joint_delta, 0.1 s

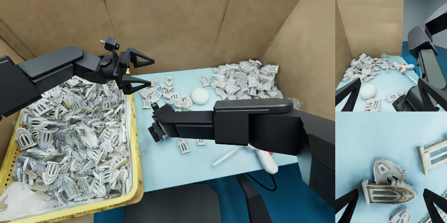R joints -45 4 97 -71 -59 -46 66, 478 24 22, 9 -10 -99, 52 -84 13, 99. L joints 56 -38 -73 68 39 -61 31, 553 84 303, -7 -100 0, -100 7 1, 90. Torso joints 17. Base. Camera 218 25 635, 50 0 -86, 0 -100 -1

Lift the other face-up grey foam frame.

R500499501502500503500464 L500500500500500500500501
